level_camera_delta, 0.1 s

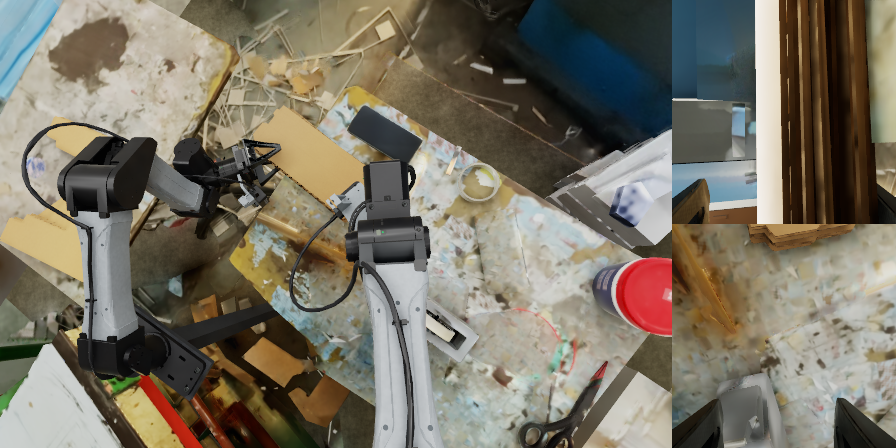R -15 627 46, -9 99 9, 76 1 65, 55. L -256 776 252, 93 18 32, -14 98 -16, 73. Camera 807, -15 98 12, 99 15 0

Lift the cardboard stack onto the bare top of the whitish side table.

R500500500500500500501 L505503502496499500458
